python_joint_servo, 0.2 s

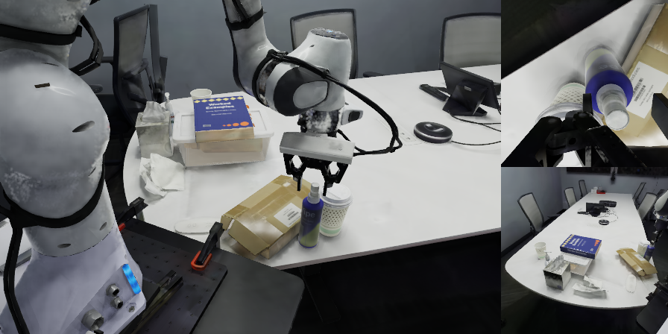R joints -24 19 -7 -142 6 163 -42, 401 -253 180, 0 -1 -100, -7 100 -1, 55. Camera -231 -366 674, 76 32 -57, 39 -92 0
arm.servo_j([-0.427, 0.338, -0.121, -2.479, 0.105, 2.847, -0.734])
arm.gripper.move(0.055)

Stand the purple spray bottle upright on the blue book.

arm.servo_j([-0.455, 0.407, -0.093, -2.431, 0.127, 2.863, -0.770])
arm.gripper.move(0.056)
